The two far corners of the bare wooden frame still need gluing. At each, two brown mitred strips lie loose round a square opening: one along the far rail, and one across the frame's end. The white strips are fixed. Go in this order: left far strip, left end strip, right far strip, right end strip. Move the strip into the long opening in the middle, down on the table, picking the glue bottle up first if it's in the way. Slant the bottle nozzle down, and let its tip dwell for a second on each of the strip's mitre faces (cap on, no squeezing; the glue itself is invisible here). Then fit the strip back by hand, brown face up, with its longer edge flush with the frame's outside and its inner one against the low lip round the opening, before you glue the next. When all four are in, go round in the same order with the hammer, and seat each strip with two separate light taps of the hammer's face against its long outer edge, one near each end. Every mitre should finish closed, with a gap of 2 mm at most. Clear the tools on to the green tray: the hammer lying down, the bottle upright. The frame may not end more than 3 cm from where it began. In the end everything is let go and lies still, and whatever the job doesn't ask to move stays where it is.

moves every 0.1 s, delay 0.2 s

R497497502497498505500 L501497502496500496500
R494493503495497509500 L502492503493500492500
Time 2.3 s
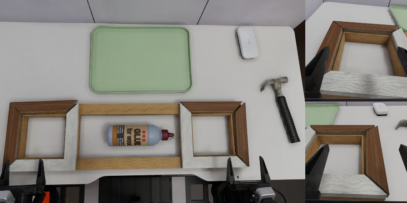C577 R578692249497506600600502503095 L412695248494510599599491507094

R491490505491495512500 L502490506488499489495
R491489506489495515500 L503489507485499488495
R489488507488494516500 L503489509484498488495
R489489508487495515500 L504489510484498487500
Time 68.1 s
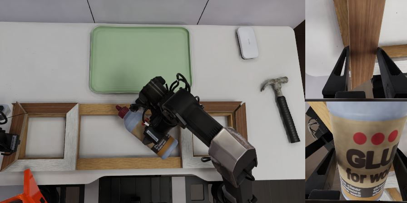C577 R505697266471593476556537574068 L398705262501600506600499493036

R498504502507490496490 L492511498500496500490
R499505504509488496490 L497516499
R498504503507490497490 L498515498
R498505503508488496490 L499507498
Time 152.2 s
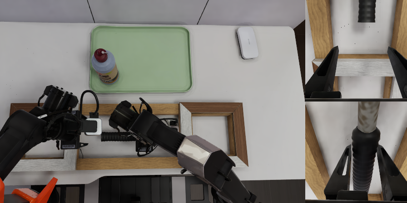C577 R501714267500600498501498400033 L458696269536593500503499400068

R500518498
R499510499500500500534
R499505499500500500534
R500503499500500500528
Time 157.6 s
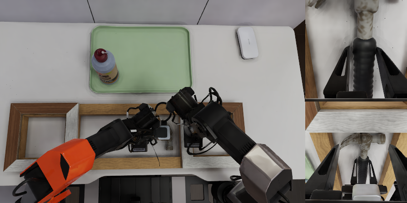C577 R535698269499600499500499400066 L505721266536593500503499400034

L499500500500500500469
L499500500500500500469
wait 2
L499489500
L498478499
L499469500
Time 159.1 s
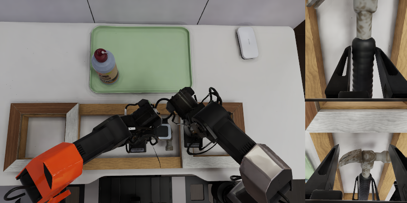C577 R535698269499600499500499400066 L503707266533594499503497400032

L502492500
L502493501
L502496501
hold
hold
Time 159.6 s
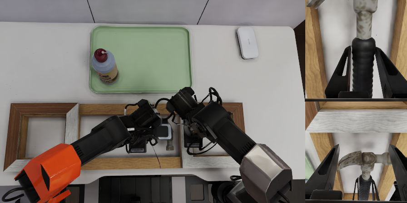C577 R535698269499600499500499400066 L504706266534594499503498400032

hold
R500500500500494502500 L487498507502499502490
R500500500500488503500 L474496514504499504490
R500499501500493502500 L478496512503498503490
R499499501500493502500 L477495514503497503490
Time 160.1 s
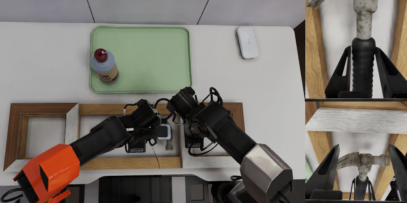C577 R535698269498600498507498400066 L502705267533594501502500400032

R499500501500489503500 L472495516504498504490
R499500501501489503500 L465495519504497505490
R499500501501489503500 L464494520504497505490
R499500500501488504500 L465494519504498505490
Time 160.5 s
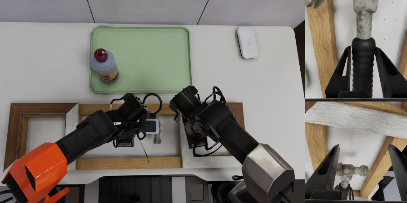C577 R535698269495600497522498402066 L491704272528596506504506400032

R500500501501488504500 L465495519503497505490
R500500501501488503500 L465495518503497506490
R499500501501488503500 L465495519503497507490
R499500501501488504500 L465495519503498506490
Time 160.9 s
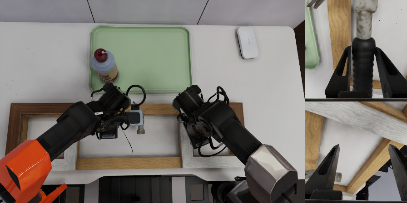C577 R535698269491600496539500408066 L478701279521597512506511401032

R499500501502488504500 L465495520502498506490
R500500501502488504500 L464495519502497507490
R499500500502488504500 L465495519502497507490
R499500501502489503500 L466496519501497506490
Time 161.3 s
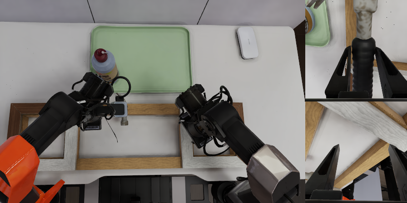C577 R534698269487599495556504417066 L465699286512598516506515401032

R499500501502488503500 L465496520500497507490
R499500501502488504500 L465497520500497508490
R500500501503489504500 L465498520500498507490
R500500501503489504500 L465499519499498507490
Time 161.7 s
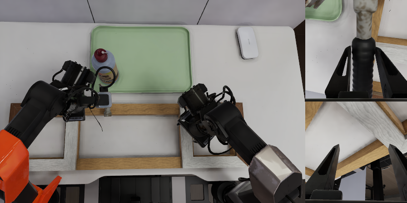C577 R534698269484599495569508428066 L453697292504598518507517402032

R499499501503488504500 L464499519499497508490
R499500501503488503500 L465499520498497508490
R499500501503488503500 L465499520497498507490
R499500500503489504500 L465500520497498507490
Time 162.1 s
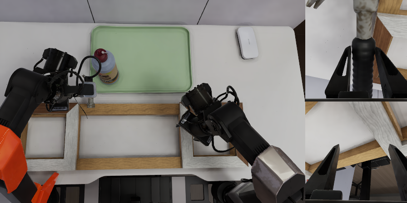C577 R533697269479598495581515444066 L438694299493598518507518402032

R500500501504488504500 L464509517497497507490
R500500501504487504500 L464517515497497507490
R499500501503489504500 L468518511497498507490
R499500501504487504500 L477524504498498505490
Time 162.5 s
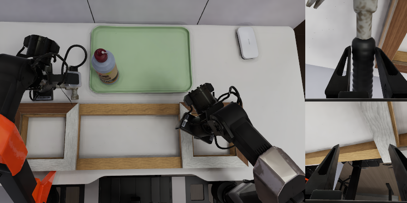C577 R533697268475597494590521461066 L425694306485598516507517402032

R499500501506484505500 L484530499498499503490
R499500501507484505500 L492522486498499502490
R500500500507484505500 L497510477
R500499500507483506500 L500500481
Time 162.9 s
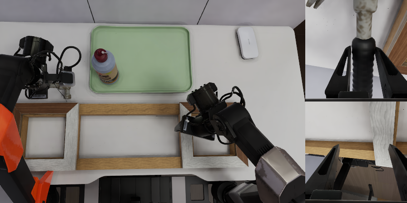C577 R533697269470595494594529483066 L418704307480597513508515401032

R500499501507483506500 L500498489
R499500501507484505500 L501500504
R499500501508484505500 L501501518497501501490
R499500501508483505500 L485501516498502506490
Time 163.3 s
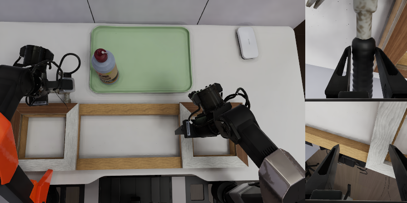C577 R532697268463593495592537511066 L418704304479597515510518402032

R500500501508484505500 L469501510500502510490
R500500500505492503500 L473501500500500508490
R500500500505493503500 L473497499501500508490
R499499501507488504500 L467494500501501510490
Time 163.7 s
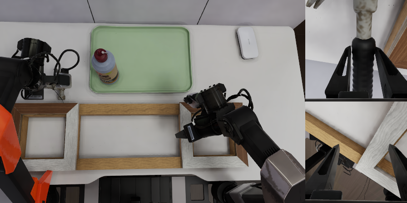C577 R532697268458591495584541536066 L412704308472595515505517402032

R500500501506490503500 L467493500501500510490
R500500501506490503500 L466494499500499510490
R499500500508487504500 L463494500499500512490
R499500501506491503500 L470495500499499509490
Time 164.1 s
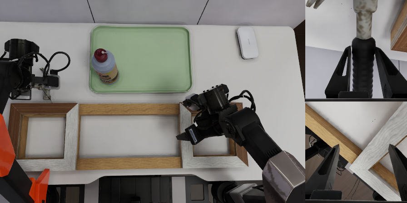C577 R532697268455589496576541551066 L402702308462591516500518402032

R500500501506490503500 L475496499499499507490
R499500501509486504500 L474496500499500508490
R499500501510485505500 L482498490500499506490
R499500500511485505500 L494502479500499503490
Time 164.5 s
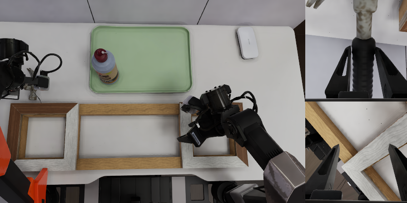C577 R532697268451587496563538568066 L392700308452586516497516401032

R500500501511486505500 L500501481
R500499500511485505500 L500498489
R500500501512486504500 L500500504
R499500501512486504500 L500501518497500501490
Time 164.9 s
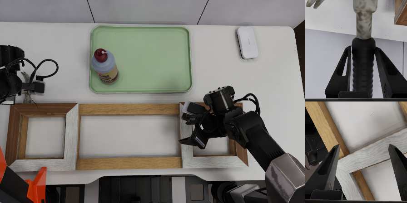C577 R531697268445584497542531585066 L389700304449584517498519402032

R499500500511487504500 L498488513498496500490
R500500501510489504500 L495476503500492499490
R500500501508491503500 L494472496500493499490
R500500501509490503500 L492482485502488497490
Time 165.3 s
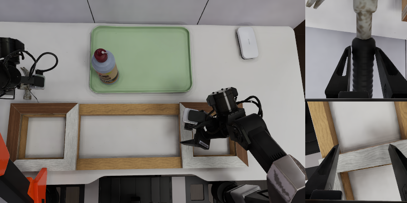C577 R531697268441580498521518596066 L390696307449585514501517401032

R499499500511488503500 L489495472502483495490
R500500500510490503500 L488501463501481495490
R500500501508492503500 L488500460502481495490
R500500501504496501500 L492499474501489497490
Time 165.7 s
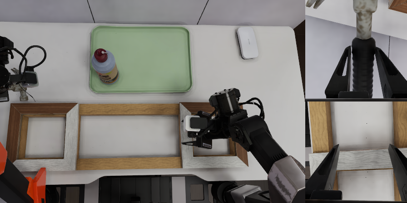C577 R531697268437578499505505600066 L388691300453588508521519404032

L491499474502488498490
L491502468503484496490
L492502474501489498490
L492500474502488498490
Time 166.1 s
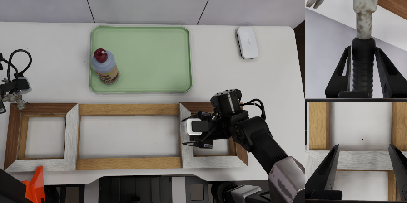C577 R531697268436577500500500600066 L386691289458591502541521411032

L491502469503484496490
L488503460503481495490
L489502459503480496490
L490502460504480496490
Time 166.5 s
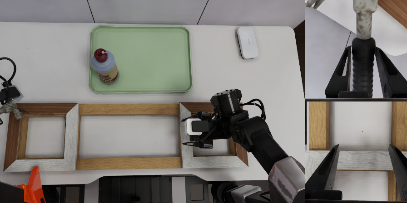C577 R531697268436577500500500600066 L384692280462593498556521420032

L490502461504481496490
L490502461504480496490
L491503461504480496490
L491504461504480496490
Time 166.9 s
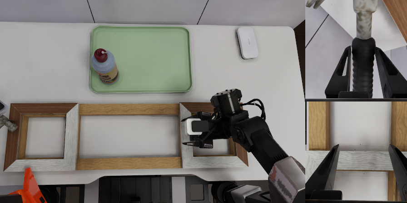C577 R531697268436576500500500600066 L381693263471596494579520442032

L491504461505480497490
L491503461505479497490
L492503461505479497490
L493510467503483497490
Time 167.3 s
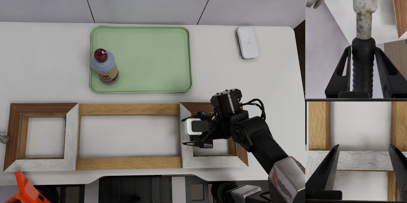C577 R531697268436576500500500600066 L378694249478598495593519467032

L495516474502487497490
L497517480502490497490
L498515483501492498490
L499509490500495499490
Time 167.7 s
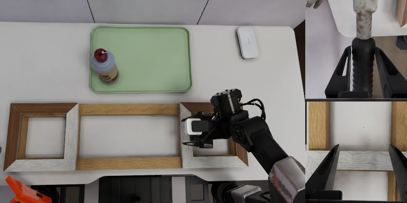C577 R531697268436576500500500600066 L375698238483599497598516489032

L500508494499497499490
L500510496
L500511495500498499490
L500510495
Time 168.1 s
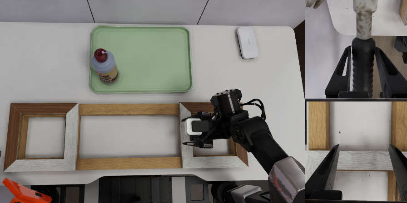C577 R531697268436577500500500600066 L375702235484599497599516494032

L500509496499498499490
L500509496
L500510496499498498490
L500507496
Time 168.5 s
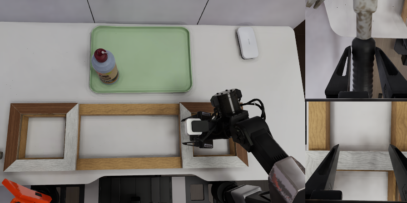C577 R531697268436577500500500600066 L375705234484599498599516496032

L500505497
L500503498
L500503498
L500503498
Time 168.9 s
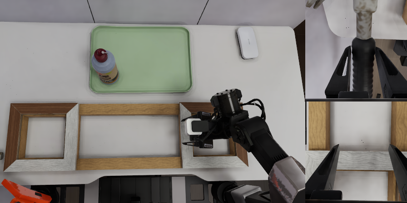C577 R531697268436577500500500600066 L375706234485599497599515498032

L500503498
L500502499
hold
hold
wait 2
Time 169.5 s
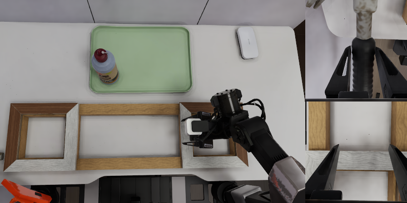C577 R531697268436577500500500600066 L375707233486599497599514498032

L510502497
L519503495
L517502496
L510500498
L495500499
L481500499
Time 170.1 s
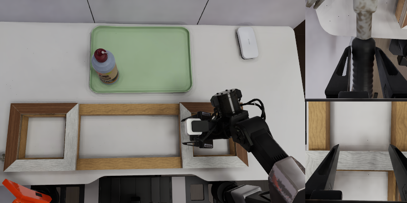C577 R531697268436577500500500600066 L379708232485599496599515500032

L486503514505499500490
L494506531509497502490
L502504526507501502490
L503505526507502501490
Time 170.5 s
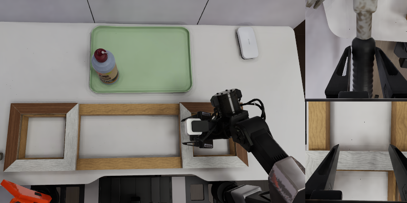C577 R531697268436577500500500600066 L374708233484599498599516500032

L503506533510500501490
L503505534510500501490
L503506534509501499490
L503506536510501498490
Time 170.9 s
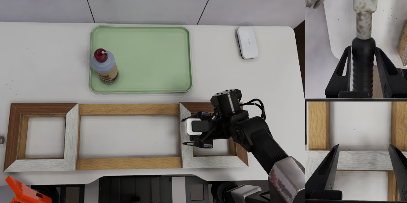C577 R531697268436577500500500600066 L375710247481598512598518505032

L503505532509501498490
L503505527508501498490
L503505528508500498490
L512505517505501499490
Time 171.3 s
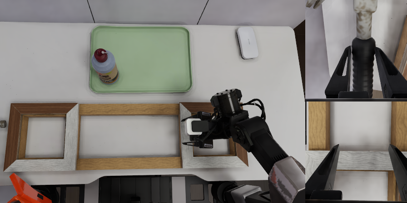C577 R531697268436577500500500600066 L375712259482596524598516507032

L522505503
L519502497
L510498500
L494498502
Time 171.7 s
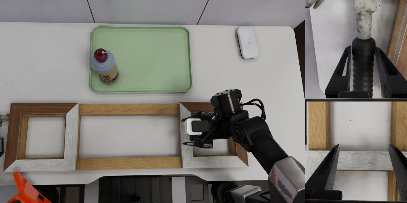C577 R531697268436577500500500600066 L379715263483595527599515509032

L482498502
L487484501501502498490
L496470501501502499490
L502467504502503500490
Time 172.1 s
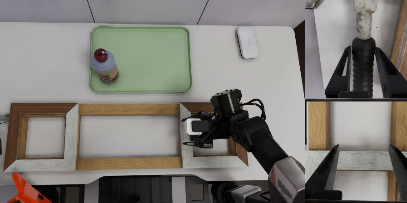C577 R531697268436577500500500600066 L377713263485595528599514506032

L513471505503508501490
L526476503502512500490
L531479503502513499490
L533486503503514499490
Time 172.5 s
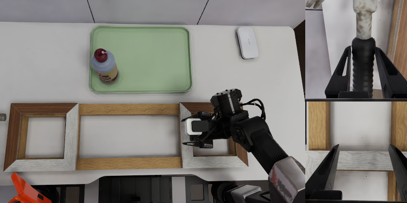C577 R531697268436577500500500600066 L379704263488595528599513500032

L536493503503515499490
L538497501502515499490
L539498501502515499490
L539498501502515498490
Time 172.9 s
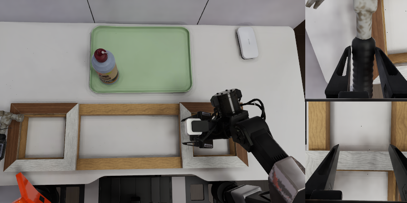C577 R531697268436577500500500600066 L392700264495595531598511481032

L537498500501515498490
L537498500501515498490
L539498501501515498490
L538499500501515498490
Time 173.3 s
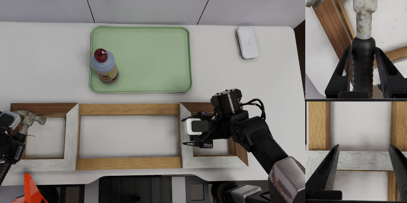C577 R531697268436577500500500600066 L407701264504595531593508463032

L538499500501516498490
L539499500501516498490
L537499501501515498490
L537499501501515498490
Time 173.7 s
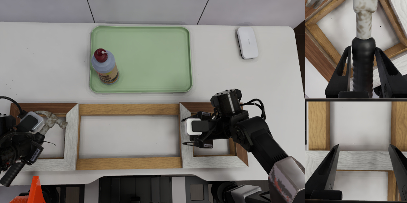C577 R531697268436577500500500600066 L421701264512595529584506446032

L539500502501515498490
L538500501500515498490
L538500501500515498490
L540500501500515498490
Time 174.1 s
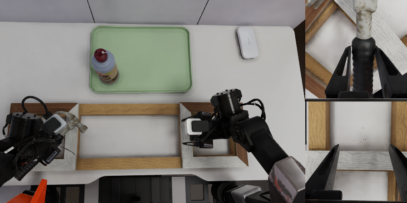C577 R531697268436577500500500600066 L435701264519595526572505430032

L539500501500514498490
L538500501499514498490
L539500501499515498490
L539501501499515498490
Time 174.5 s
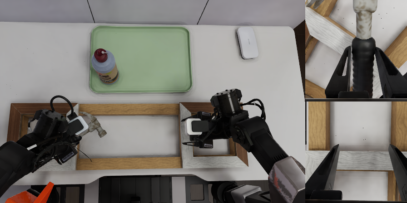C577 R531697268436577500500500600066 L449701265525594522557503418032

L540501500499515498490
L540501499499515498490
L539501499499514498490
L539501499499514498490
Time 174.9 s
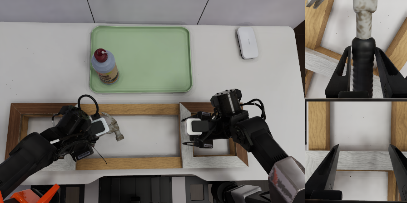C577 R531697268436577500500500600066 L463702266530594515540502409032

L540501499499515498490
L539501499498514498490
L538507499498514499490
L538512498499514499490
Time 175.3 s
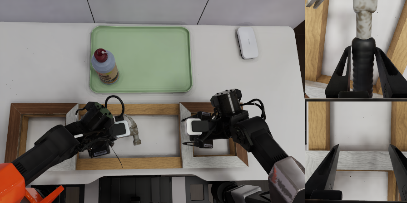C577 R531697268436577500500500600066 L475702266534594509524501403032

L535513497498513499490
L523522498499508499490
L512532499499503499490
L504526497
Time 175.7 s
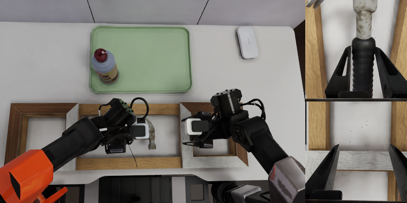C577 R531697268436577500500500600066 L490706266536593501505499400032

L501522496
L503521498
L502519497
L501515497
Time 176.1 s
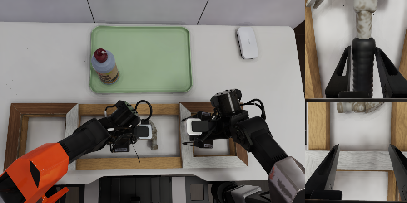C577 R531697268436577500500500600066 L491717267536593500504499400032

L502506498500501499535
L502502498500501498535
L501501497500501499528
L500501497499501500509
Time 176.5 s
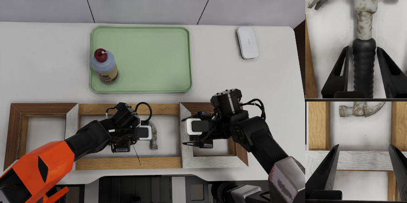C577 R531697268436577500500500600066 L492721267537593501504500400048

L500500497
L500501497
L500500498
hold
